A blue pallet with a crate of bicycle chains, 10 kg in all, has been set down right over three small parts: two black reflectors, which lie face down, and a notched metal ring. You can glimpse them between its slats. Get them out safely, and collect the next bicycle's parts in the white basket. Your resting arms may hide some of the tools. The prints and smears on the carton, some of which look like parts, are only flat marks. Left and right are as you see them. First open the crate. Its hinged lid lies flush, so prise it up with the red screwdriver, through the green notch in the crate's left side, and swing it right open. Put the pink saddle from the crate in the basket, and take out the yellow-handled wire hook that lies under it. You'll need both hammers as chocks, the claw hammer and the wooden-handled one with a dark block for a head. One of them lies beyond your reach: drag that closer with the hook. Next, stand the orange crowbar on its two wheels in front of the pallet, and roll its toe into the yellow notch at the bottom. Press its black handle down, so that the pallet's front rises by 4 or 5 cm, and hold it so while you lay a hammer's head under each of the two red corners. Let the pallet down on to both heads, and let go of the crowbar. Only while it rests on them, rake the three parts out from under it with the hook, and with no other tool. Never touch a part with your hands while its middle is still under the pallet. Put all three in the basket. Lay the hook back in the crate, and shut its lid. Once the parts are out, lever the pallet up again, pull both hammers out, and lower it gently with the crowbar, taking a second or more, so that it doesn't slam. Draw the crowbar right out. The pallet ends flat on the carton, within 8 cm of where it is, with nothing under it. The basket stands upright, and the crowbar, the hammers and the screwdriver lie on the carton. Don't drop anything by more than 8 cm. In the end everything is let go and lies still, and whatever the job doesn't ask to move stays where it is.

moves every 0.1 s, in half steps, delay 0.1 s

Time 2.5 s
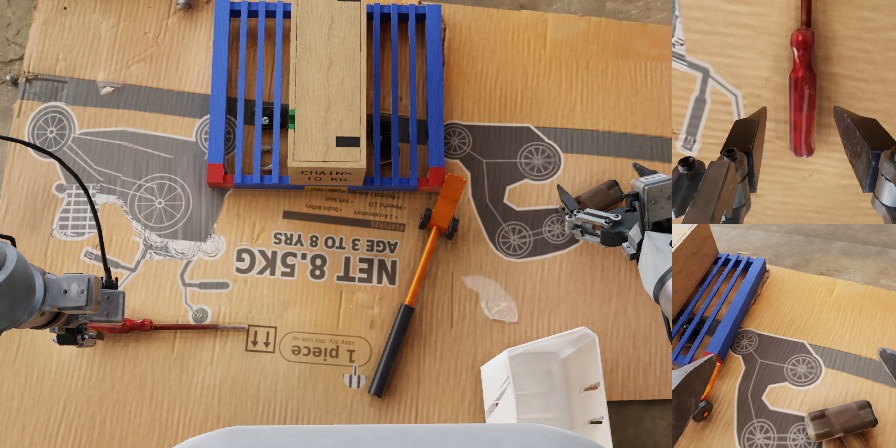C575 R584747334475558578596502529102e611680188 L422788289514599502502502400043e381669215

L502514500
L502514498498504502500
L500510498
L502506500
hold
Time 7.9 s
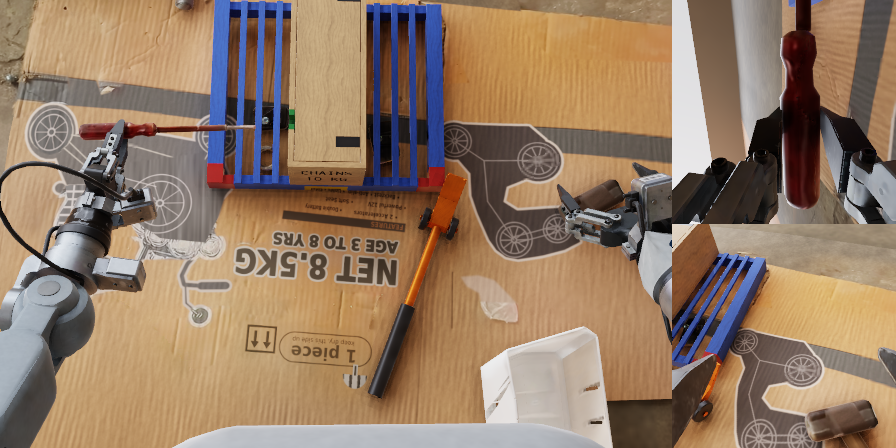C575 R584747334475558578596502529102e611680188 L427771356513529595498596471023e405692215

L517502515504500500490
L513502515
L515502513
L513500513504500500490
L515500513
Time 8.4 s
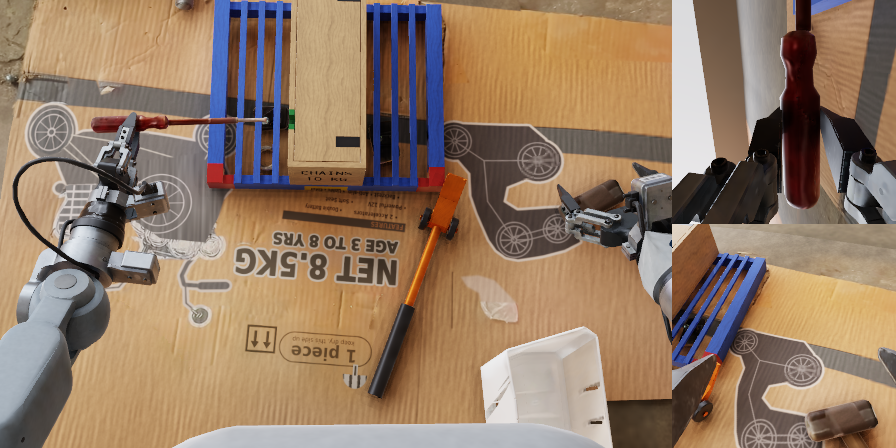C575 R584747334475558578596502529102e611680188 L431771359513527595498596473023e408694217

L510502507
L506498504
L502498504
L504498504
L504498504
L504498502
hold
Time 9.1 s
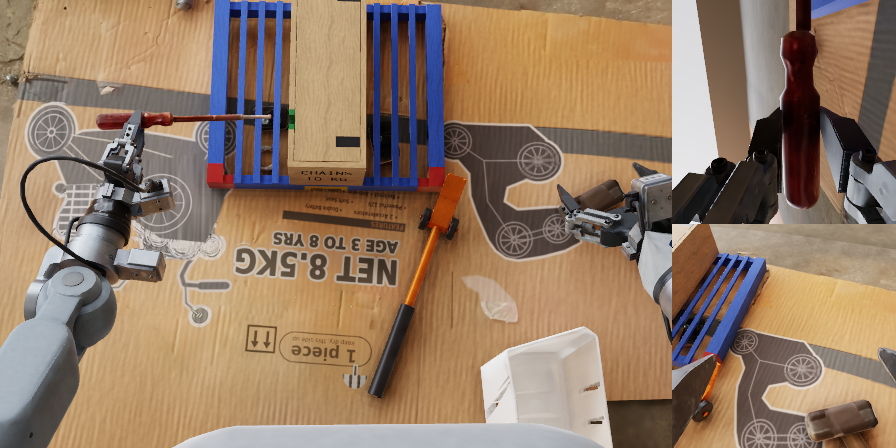C575 R584747334475558578596502529102e611680188 L432772360513526596498596474023e409695218

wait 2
L506500498
L510500497
L514502493
L516502491
L517504489
L514504491
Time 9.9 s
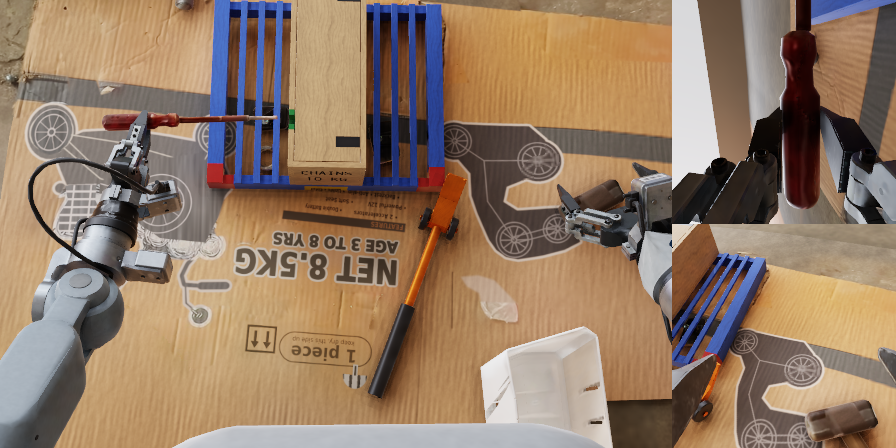C575 R584747334475558578596502529102e611680188 L435772360513526596498597474023e410696218

L514504493
L516504495
L518504497
L516504497
L512502497
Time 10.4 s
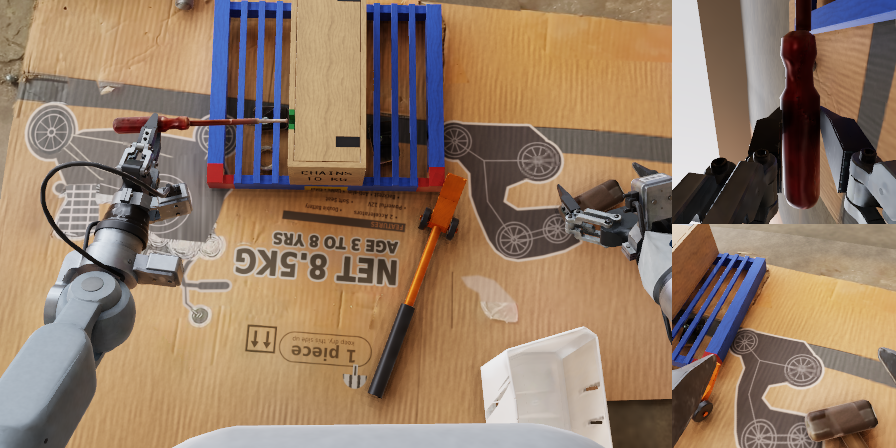C575 R584747334475558578596502529102e611680188 L438772359513526596498597474023e411697218

L508506498
L506512498
L502514498
L506510500
L512508499
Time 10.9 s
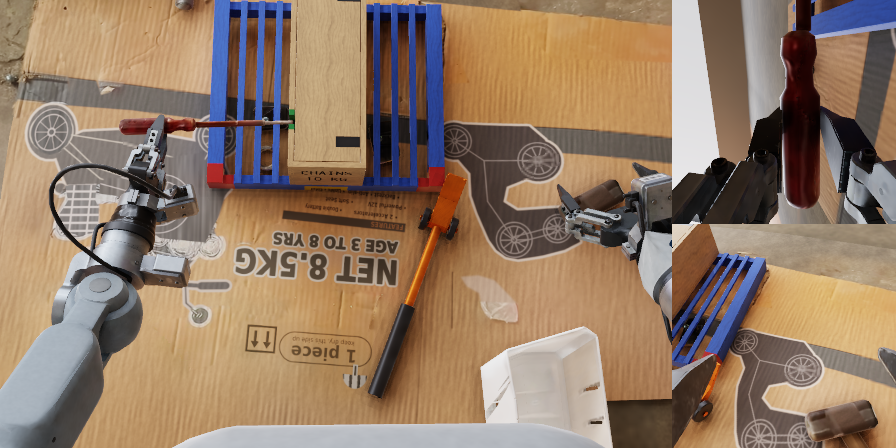C575 R584747334475558578596502529102e611680188 L440774359513525596498597475023e413697218

L516508497
L516506497
L516506497
L518506497
L518504497
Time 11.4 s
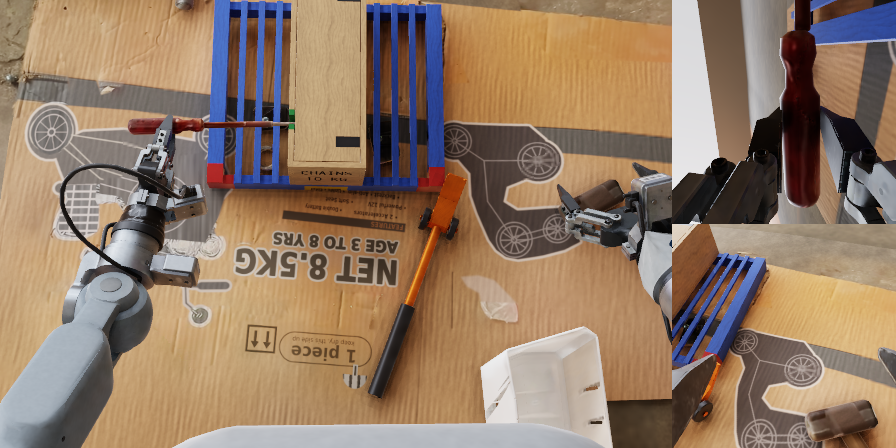C575 R584747334475558578596502529102e611680188 L443774359513525596498597475023e414698219

L518504497
L514504497
L508504496
L502504496
L502504496
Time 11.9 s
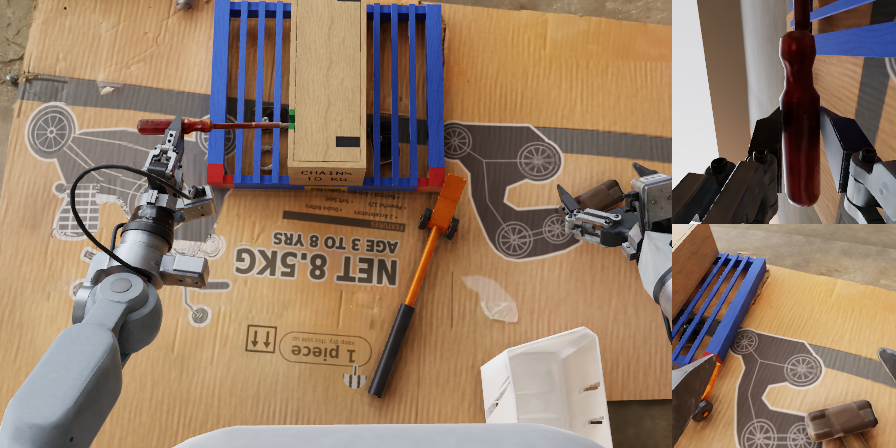C575 R584747334475558578596502529102e611680188 L446774359513526596498597474023e416699219

L502504498
L502502498
L502502498
L500502498
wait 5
L504516498501502486490
L508528500499502472490
L504522504500498470490
L506504506501498474490
L512474507503498484490
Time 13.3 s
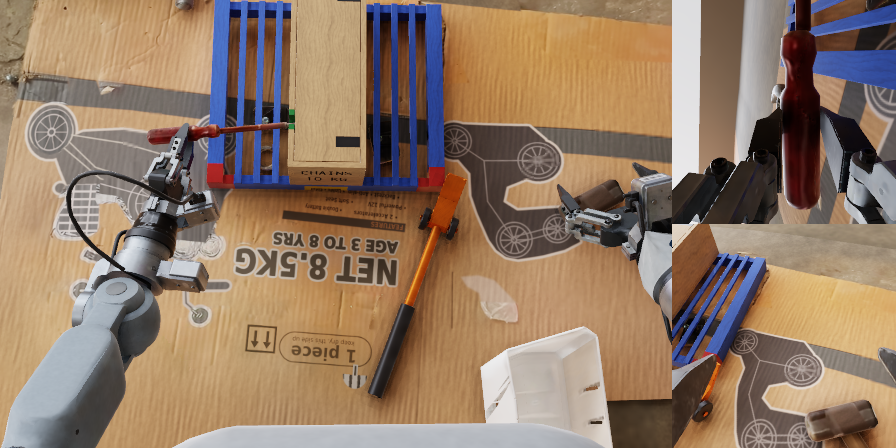C575 R584747334475558578596502529102e611680188 L449780358519524595517595473023e418700220

L516448509502498494490
L528436509
L536438510
L542450508
L538460506
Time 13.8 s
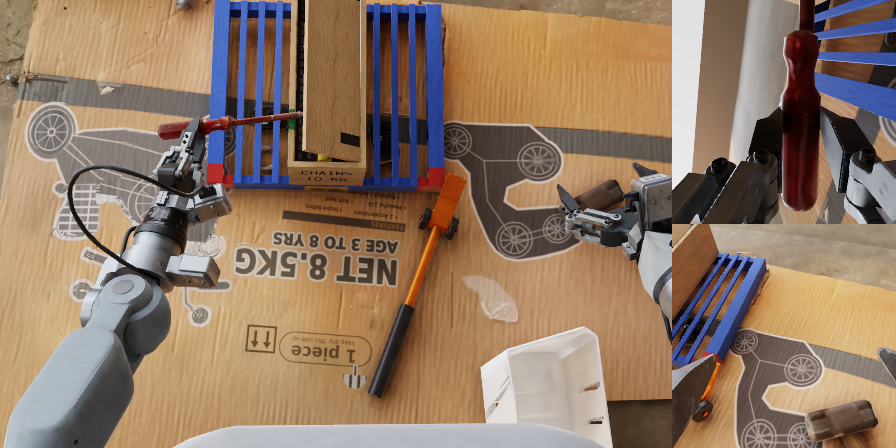C575 R584747334475558578596502529102e611680188 L455770358519524595519594473023e418700216

L536470504
L522480505
L518486505
L518488505
L522488503
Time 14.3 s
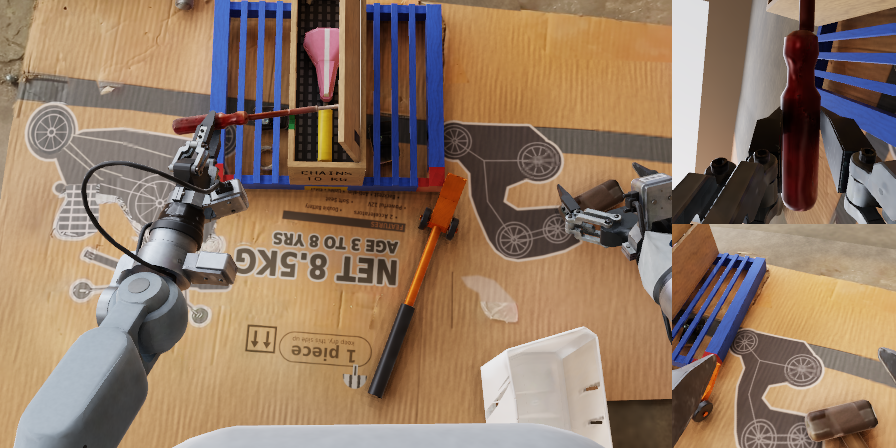C575 R584747334475558578596502529102e611680188 L460767358519523595519595473023e419700215

L518490503
L514490505
L516490505
L516488505
L508490504
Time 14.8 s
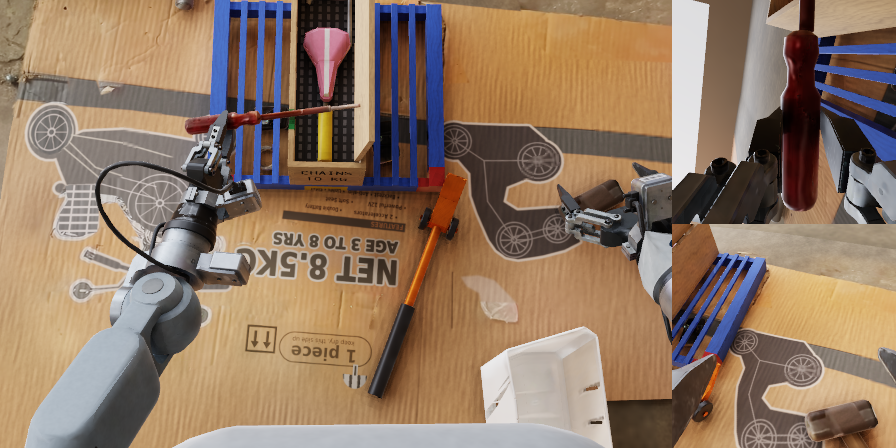C575 R584747334475558578596502529102e611680188 L465766358519523595519594473023e420701215

L502490506
L500492506
L500492506
L500492506
L500492506
L500492506
L500494504
L498494504
L498496502
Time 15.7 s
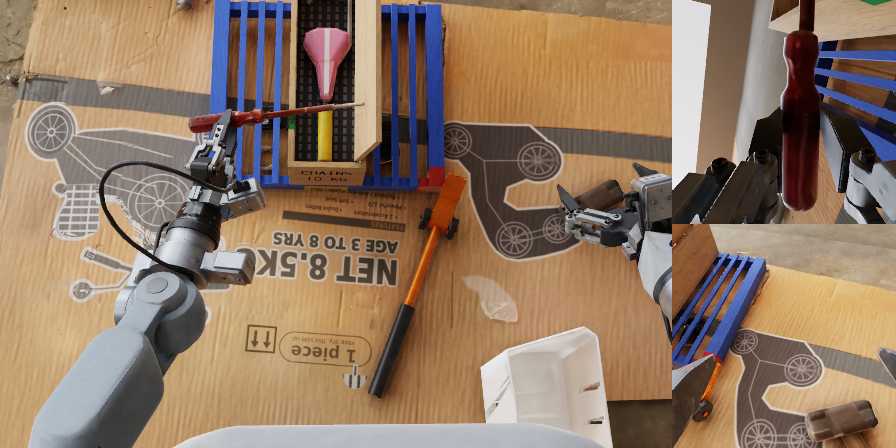C575 R584747334475558578596502529102e611680188 L466766358519522596519595474023e420701215

hold
hold
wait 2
L472498493
L445496485
L429498478498498502490
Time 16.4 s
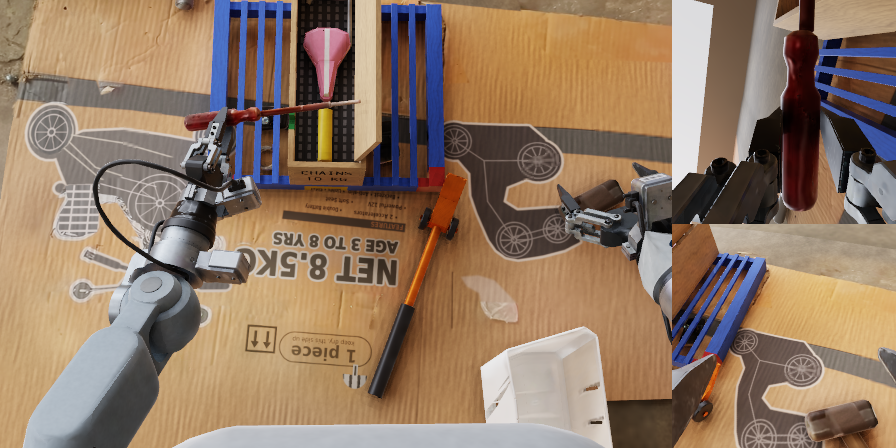C575 R584747334475558578596502529102e610680188 L462764358519522596520595475023e419700214

L435498475494496502490
R473498511498508508460 L439498473482490503490
R447496521495514514460 L437498471474484505490
R426488528495516518460 L446492467474482503490
R430486530495516518472 L448496461472480503490
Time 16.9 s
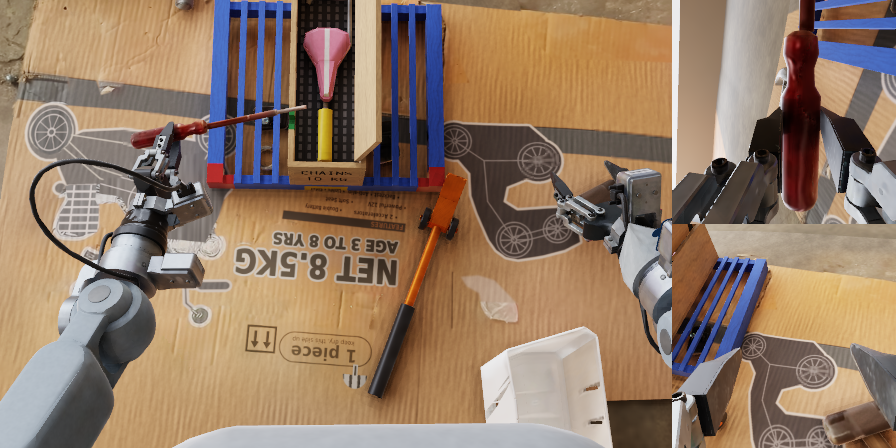C575 R578747336477559578597508522067e605685189 L444765352509536593520591462023e410694207

R428486532495516516484e459538526 L452502456472478503490
R430488532495516512493e464536530 L456502456472478501490
R426488530495512510500 L461508450472480499490
R426488528495512510500 L461510450474480497490
R430486530496516506500 L465516444474478495490e513500475
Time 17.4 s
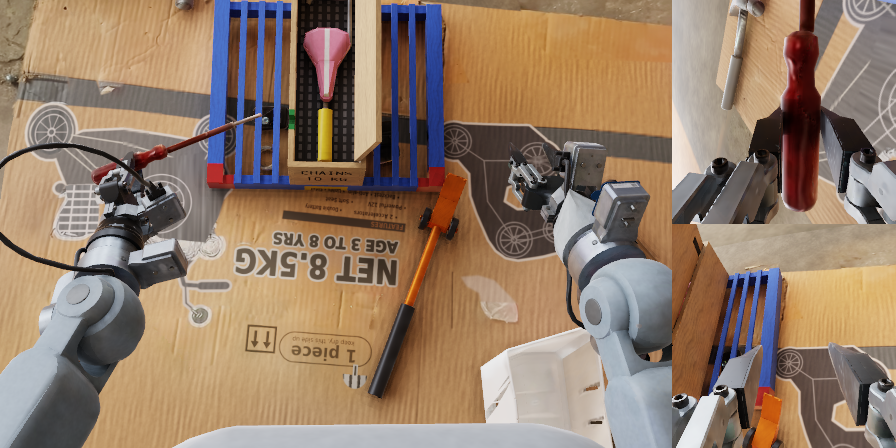C575 R560746343483561577598520505045e591696197 L430767339490562578530577443023e407691201

R430486530494516504500e457532548 L467518444474478495490e524506471
R426486530494514502500e465528556 L469518442476480493490
R428488530492514498500 L467518444478480491490
R422490528490516499500 L465522442479480489490e526506471
R426488530490516497500e431526567 L465522444481482487490e536508466
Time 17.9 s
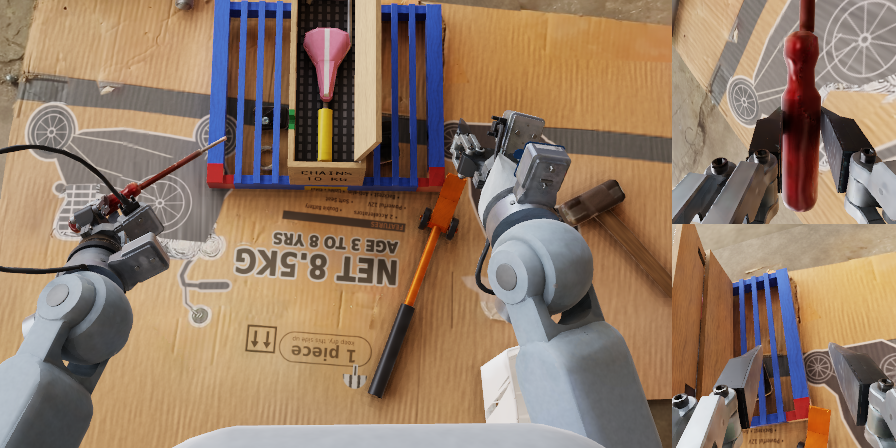C575 R546744349494567574597520490045e577704207 L423772326482577562545562436023e409691197

R428490528490514495500e456518578 L465524442483482485490
R428490530490512493500 L463524442485482485490
R424492528488512493500 L463524440485484485490e530502465
R425494526488510493500 L463524440487486483490e538504466
R427496526488504493500e471498591 L463526440487484483490
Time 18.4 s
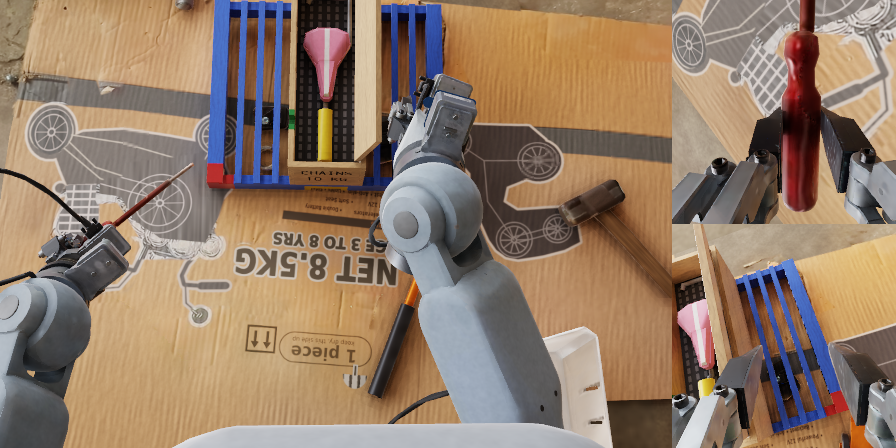C575 R528742356509575566596511473045e560707227 L414778311487588546563543436023e416691189

R429498524488502493500e499492604 L459528438487484483490
R434496529491496490500 L461528438487486483490e523500477
R433498527489490487500 L459530436487486485490e527502481
R431504524489484489500e503478594 L461528438485484485490
R434504529491478490500e507474590 L461528436483484485490
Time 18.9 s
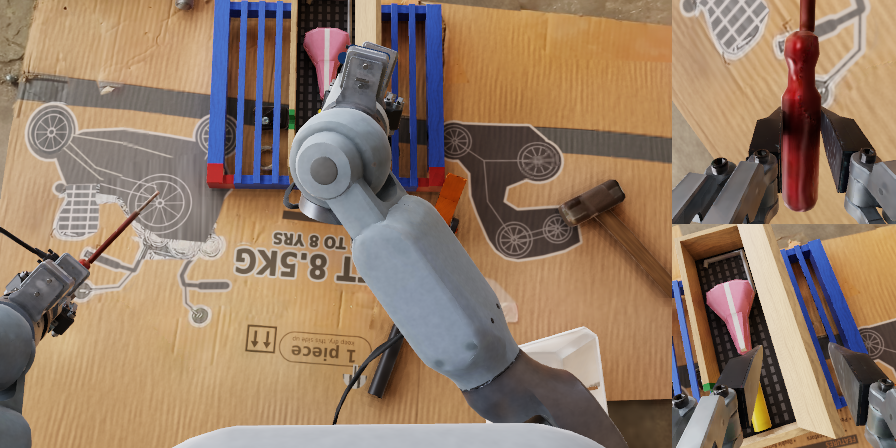C575 R511743360512581558597503476045e556705247 L406783299495593536575527440023e420691185

R448520529493474486500 L459526438483484487490e508502498
R454532532493472486500 L459528436481482487490e514508501
R467550528493476488500e517470565 L465532442481480487490
R478556529495480490500e525468565 L465532448481482489490
R499558528498490492500 L474540459484486491490
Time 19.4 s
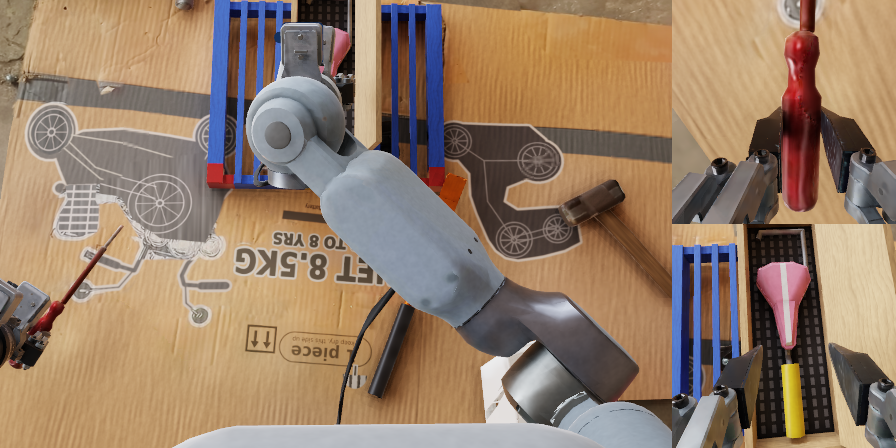C575 R498751366507584554600494498045e558699264 L397790284502598520586508450023e421692186

R503552520 L481542473488490493490e517520525
R501542514e512480533 L491540480490492493490e525524527
R500522508e518478537 L496524492494494496490
R505514514 L496510496498498500517
R503520512 L500502496500500500517
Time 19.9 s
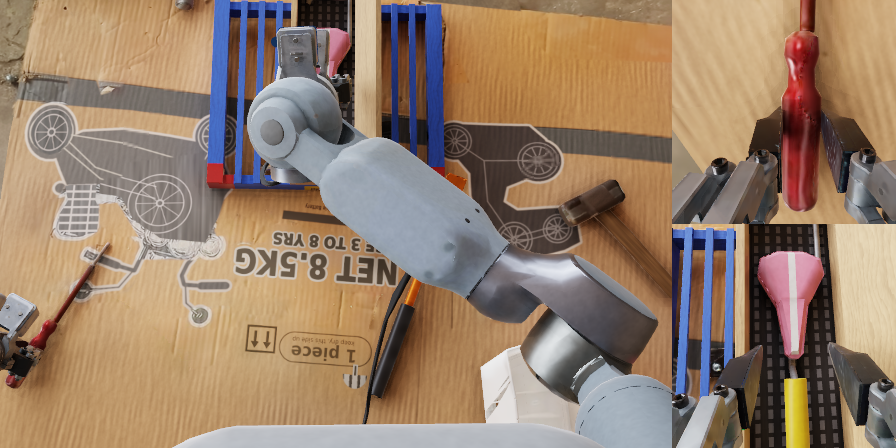C575 R497761370507584553600492500045e562694273 L394797279506599513590500455023e423695190

R502522508e509482526 L502502496500500500514e526512505
R498516506e512476533 L502502494e532516508
R505510512 L506502500
R504512508
R504514506e507480524
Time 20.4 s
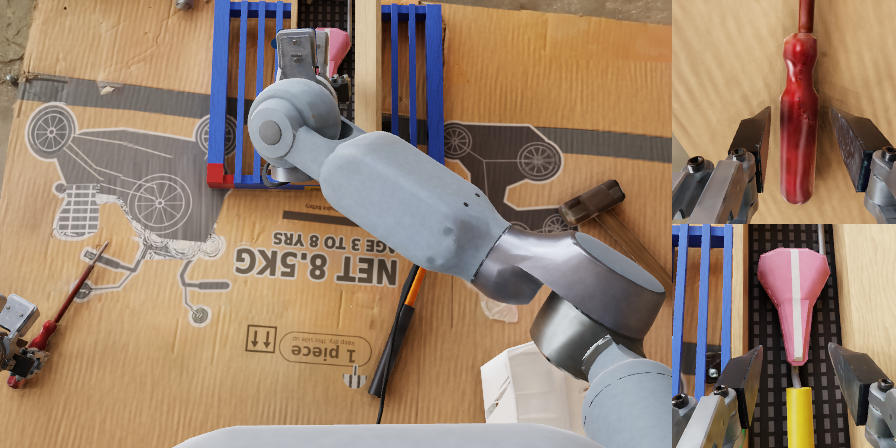C575 R497766372507584553600491500045e563691278 L394798279506599513590501456038e426697191

R500512506e508476530 L500502496
R505502510 Le522510507
R506502504 Le518510507
hold
hold
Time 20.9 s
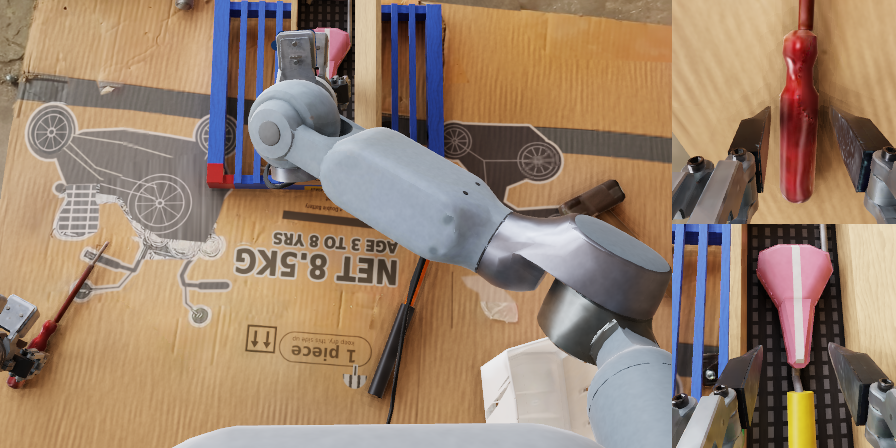C575 R497767372507584553600491500045e564688281 L394798279506599513590501456038e428698192

hold
hold
hold
hold
hold
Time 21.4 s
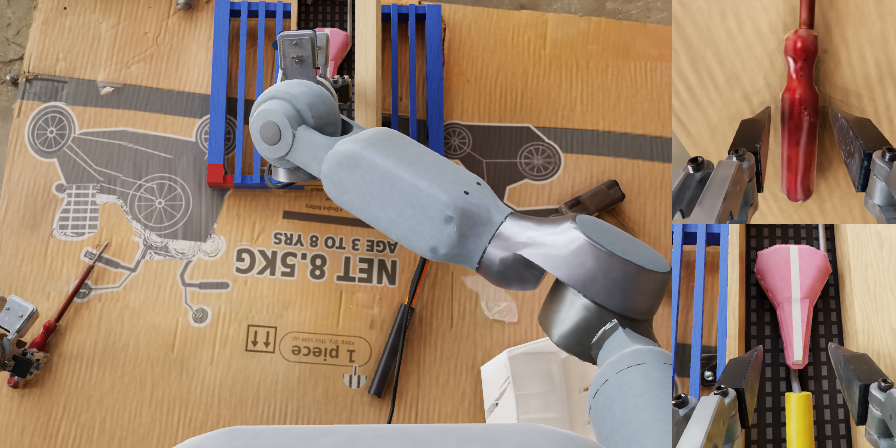C575 R497768373507584553600491500045e564688281 L394798279506599513590501455038e428698192

hold
R501516512
R503530520
R505532520
R501518510e493482522
R500514508e495480522
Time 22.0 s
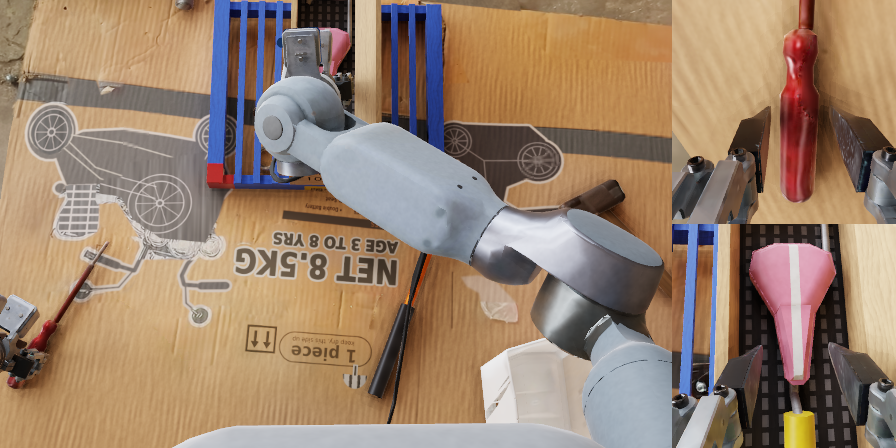C575 R498773376507584553600492500045e562687283 L394798279506599513590501455038e428698192

R503512516
R503516512
R498512508
R498510508500502500500
R498510508e489488513
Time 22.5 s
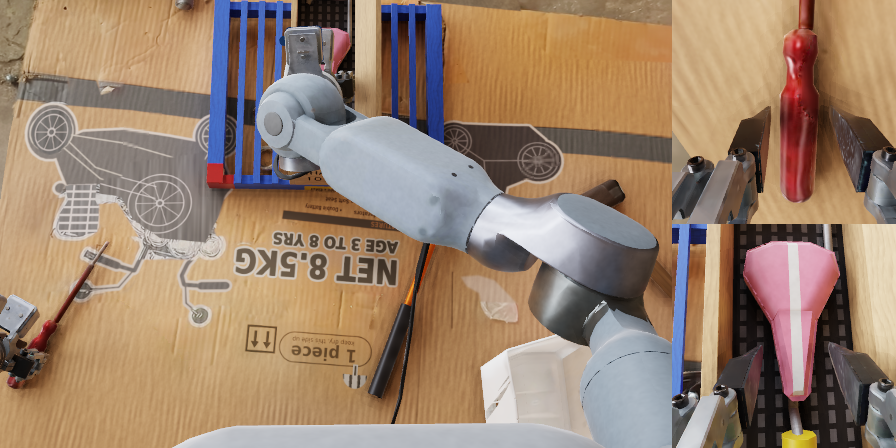C575 R499776378508584553600491500045e561684286 L394798279506599513590501455038e428698192

R498512508e491486514
R500506508
R498502502500500500460
R494500500500500500460
R494498500500498500467
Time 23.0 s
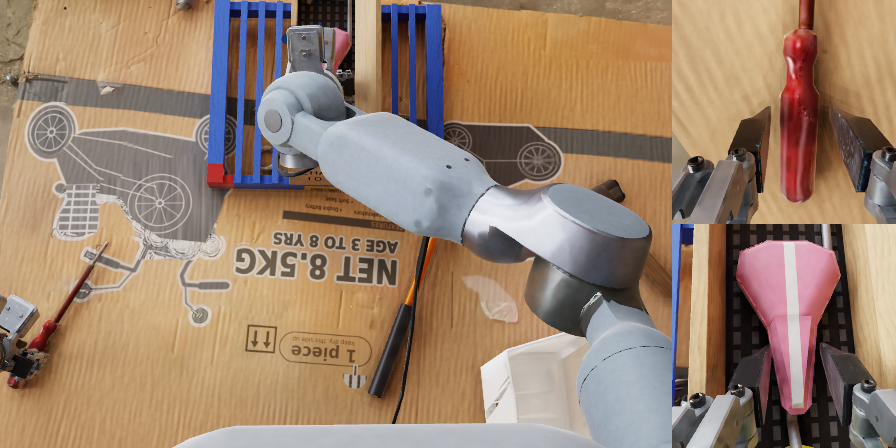C575 R499778380508584553600491499029e559683287 L394798279506599513590501455038e428698192

R494498498500498500472
R496498498500500500472
R498500500500500500472
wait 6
R498470494
R499440490
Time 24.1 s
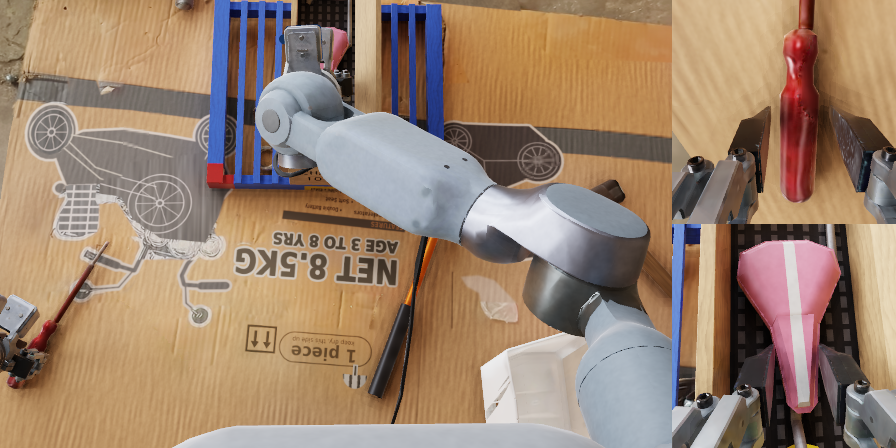C575 R499777379508584553600491499029e560683287 L394798279506599513590501455038e428698192

R492424492
R492444498
R493450484
R500448464e536492504 Le512506507
R496450462e536488506 Le512506507
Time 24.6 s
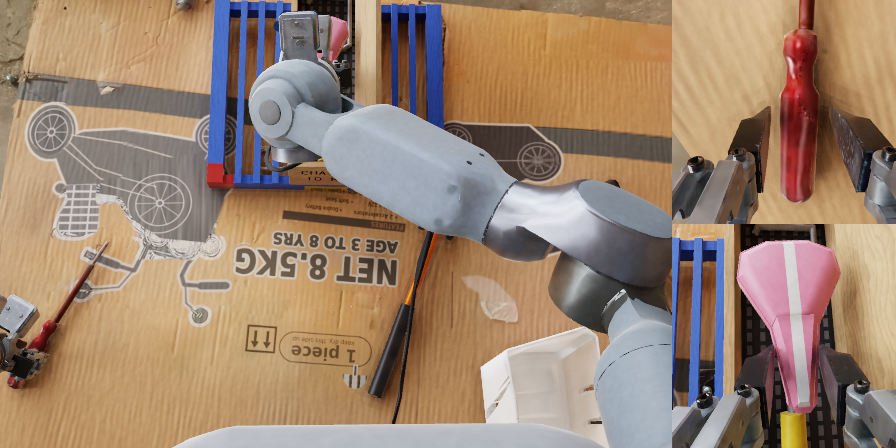C575 R498763375509584553600490499029e566682288 L394798278506599513589501455038e428698192

R492460456
R495468444
R497486438 L500470500
R497498444 L504440502
R501502450 L502422506
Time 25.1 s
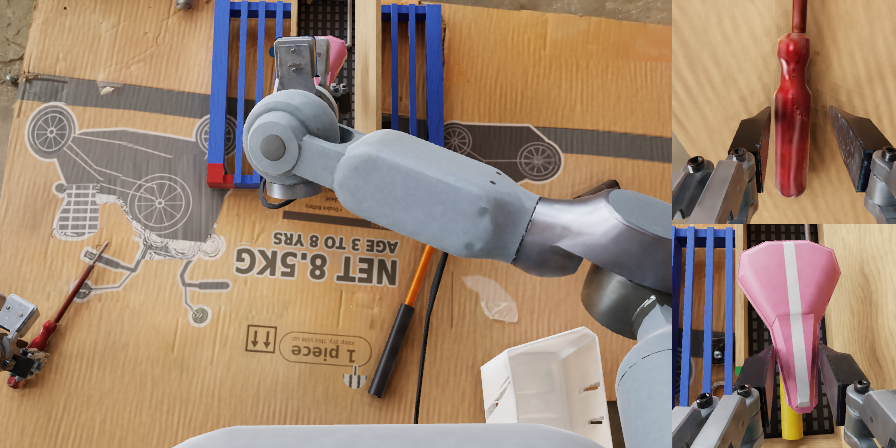C575 R498755363508584553600491499029e573682286 L395794279506599512590500456038e429698191

R500502466 L500450504
R500502456e516500497 L517468521510496497500
R503502438e520504491 L538474534516492493500
R500502426 L550476543518490491500
R496504424 L550478545518492493500
